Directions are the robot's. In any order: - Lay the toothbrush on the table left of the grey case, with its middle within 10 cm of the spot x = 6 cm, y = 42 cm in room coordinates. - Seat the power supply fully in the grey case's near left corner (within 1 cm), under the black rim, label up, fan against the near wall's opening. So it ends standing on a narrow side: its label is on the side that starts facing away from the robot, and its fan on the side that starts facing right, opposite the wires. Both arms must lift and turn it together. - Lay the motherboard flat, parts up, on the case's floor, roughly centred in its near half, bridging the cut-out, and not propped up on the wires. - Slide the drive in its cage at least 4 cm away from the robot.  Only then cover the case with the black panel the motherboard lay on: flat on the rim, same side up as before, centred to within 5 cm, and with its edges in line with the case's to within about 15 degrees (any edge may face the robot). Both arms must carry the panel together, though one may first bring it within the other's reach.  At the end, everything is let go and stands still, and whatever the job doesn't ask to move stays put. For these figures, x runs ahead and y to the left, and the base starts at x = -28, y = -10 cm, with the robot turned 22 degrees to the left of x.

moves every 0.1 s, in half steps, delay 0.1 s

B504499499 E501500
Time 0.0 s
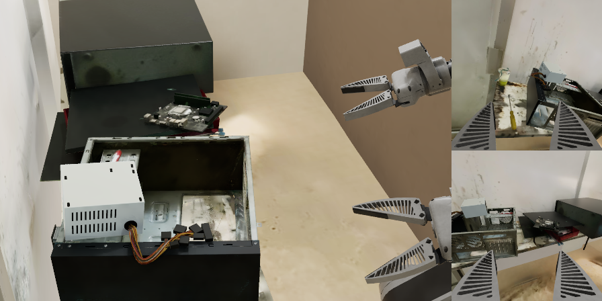C534 R570679570408539511512500599119e728634532 L555674441407535509498468595119e719636441 E500539

B509497499
B514495498
B518494498
B520493498
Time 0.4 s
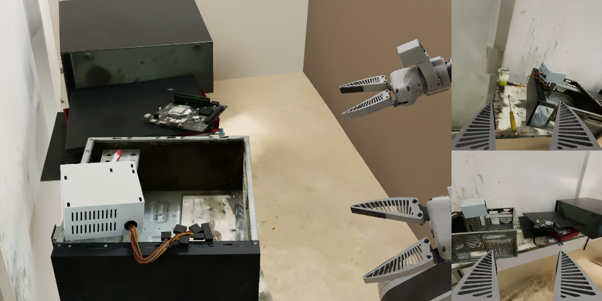C534 R568679570408539511512500599119e727634532 L554674441407535509498468595119e718636442 E500539

B521492498
B521492498
B521492498
B521492498
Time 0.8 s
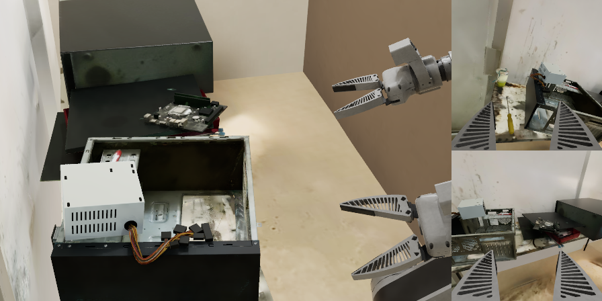C534 R564679572408539511512500599119e723634534 L550674443407535509498468595119e714636443 E500539

B521492498
B520492498
B521491498
B520491498
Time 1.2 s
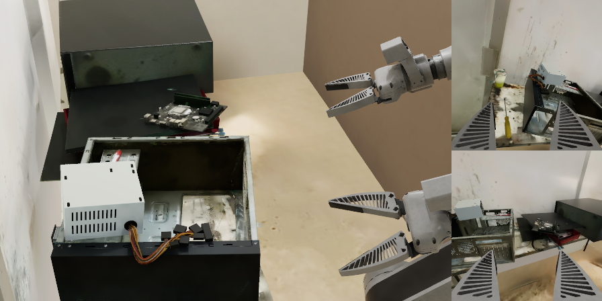C534 R560679574409539511512500599119e718634535 L545674445407535510498468595119e709636445 E500539

B521491497
B521492497
B521492497
B521492498
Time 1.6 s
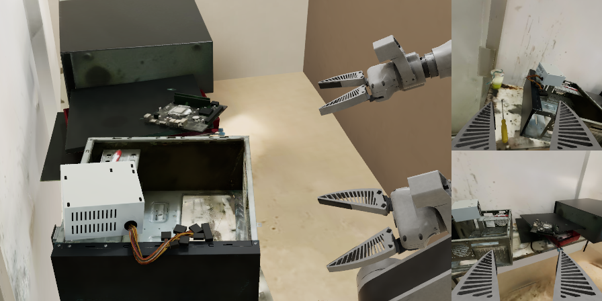C534 R556679576409539511512500599119e714634537 L541674447407535510498468595119e705636447 E500539

B521492498
B521492498
B521492497
B521492497
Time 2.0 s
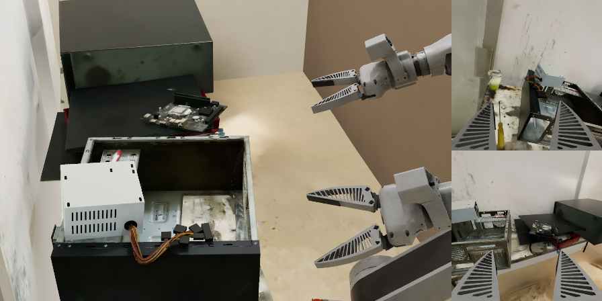C534 R552679579409539512513500599119e710634538 L536674449407535510499468595119e701636448 E500539

B521492498
B521491498
B521491498
B521491498
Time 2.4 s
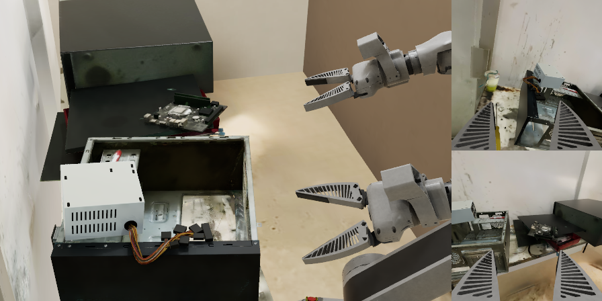C534 R548679581409539512513500599119e706634540 L531674452407535511499468595119e696636450 E500539

B521492497
B521492497
B521492497
B521492498
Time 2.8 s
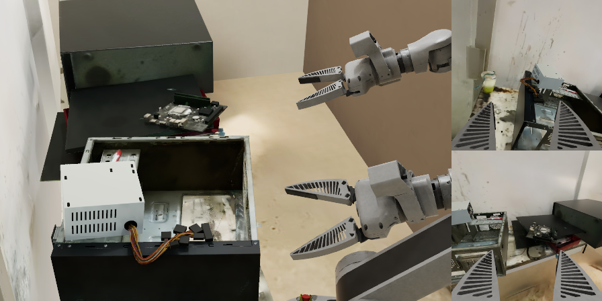C534 R543679584409539513514500599119e701634542 L526674455407535511500468595119e691636452 E500539

B521492498
B521492498
B521492498
B521492497
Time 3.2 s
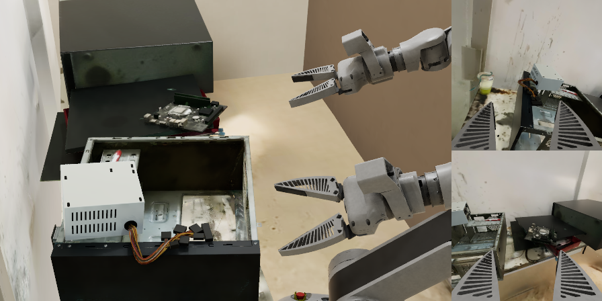C534 R539679586409539513514500599119e697634543 L521674457407535512500468595119e686636453 E500539

B521491497
B521491497
B521491498
B521492498
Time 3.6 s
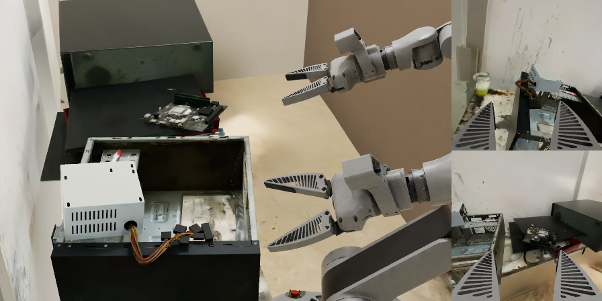C534 R535679588409539514515500599119e692634545 L517674460407535512501468595119e681636455 E500539

B521492498
B521492498
B521492498
B521492497
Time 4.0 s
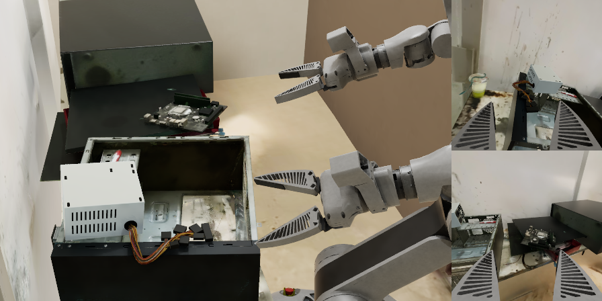C534 R532679590409539514515500599119e689634547 L513674462407535513501468595119e677636457 E500539

B521492497
B521492497
B521492498
B521492498
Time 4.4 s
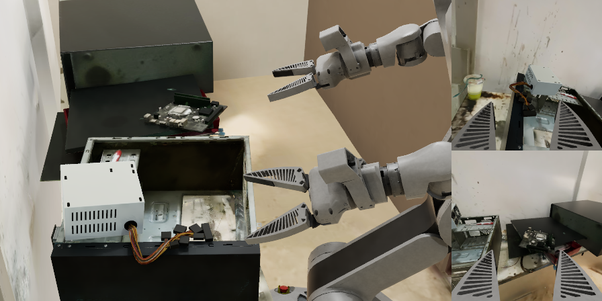C534 R527679593409539514516500599119e684634548 L507674464407535513501468595119e672636458 E500539

B521492498
B521492498
B521491498
B521491497
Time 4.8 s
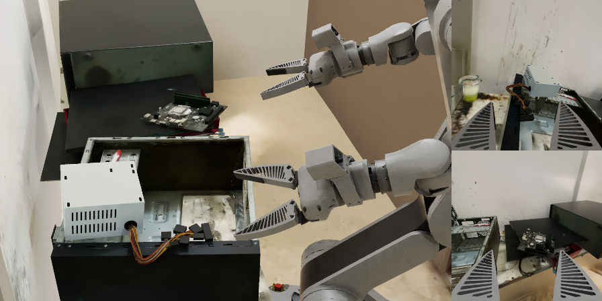C534 R523679595409539515516500599119e680634550 L503674467407535513502468595119e667636460 E500539

B521491497
B521492497
B521492498
B521492498
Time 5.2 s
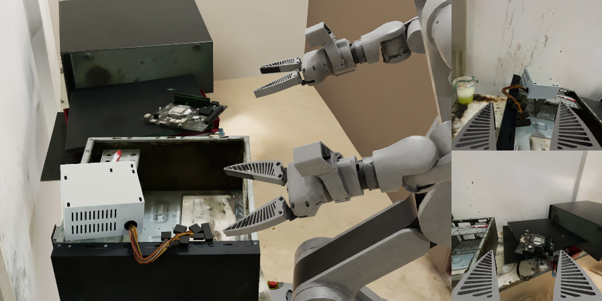C534 R520679598409539515516500599119e676634552 L499674469407535514502468595119e663636462 E500539

B521492498
B521492497
B521492497
B521492497
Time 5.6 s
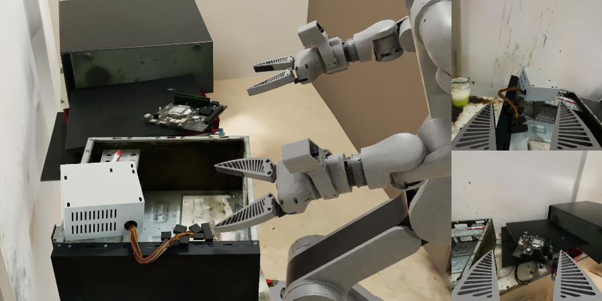C534 R515679600409539516517500599119e671634554 L494674472407535514503468595119e658636464 E500539

B521492498
B521492498
B521492498
B521492498
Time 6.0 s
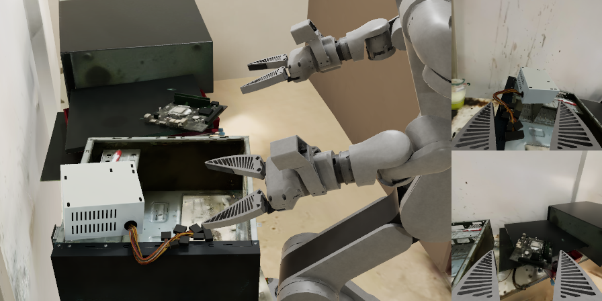C534 R511679603409539516517500598119e667634555 L489674475407535515503468595119e654636466 E500539

B521492497
B521492497
B521491497
B521491498
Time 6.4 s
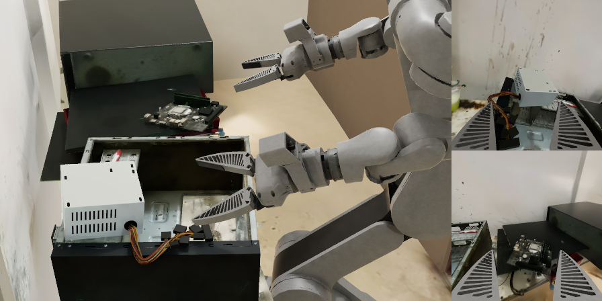C534 R507679605409539516518500598119e663634557 L484674477407535515503468595119e649636468 E500539

B521491498
B521492498
B521492497
B521492497
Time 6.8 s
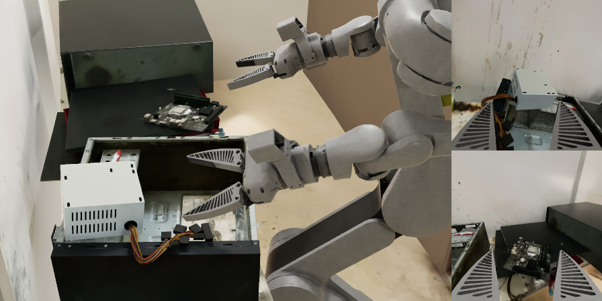C534 R503679608409539517518500598119e659634559 L480674480407535515504468595119e644636470 E500539

B516494498
B511495499
B507497499
hold
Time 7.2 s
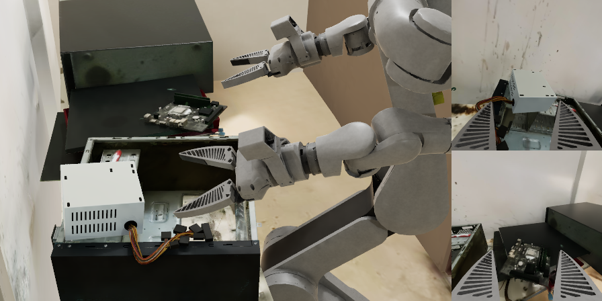C534 R500679610409539517518500598119e656634561 L477674482408535516504468595119e641636471 E500539

hold
hold
hold
R506496497498498502460 L494498501498504500460
R510490496497494505460 L486496502498506500460
